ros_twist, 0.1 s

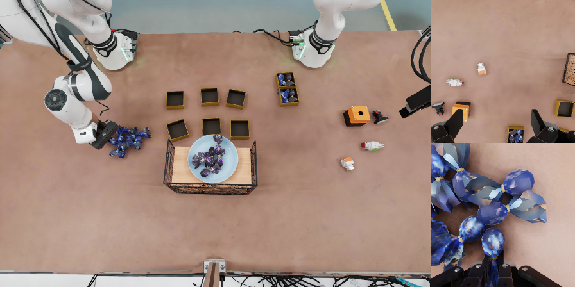R 457 -481 14, 0 0 -100, 86 -51 0, 14. L 573 511 460, 4 -9 -100, 12 -99 9, 89. Camera 825 29 934, -35 -2 -94, 0 100 -2

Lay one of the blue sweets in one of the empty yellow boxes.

right_twist: {linear: {x: 0.001, y: 0.000, z: 0.099}, angular: {x: 0.00, y: 0.00, z: 0.00}}
right_gripper: {position: 0.000}
left_twist: {linear: {x: 0.000, y: 0.000, z: 0.000}, angular: {x: 0.00, y: 0.00, z: 0.00}}
left_gripper: {position: 0.089}
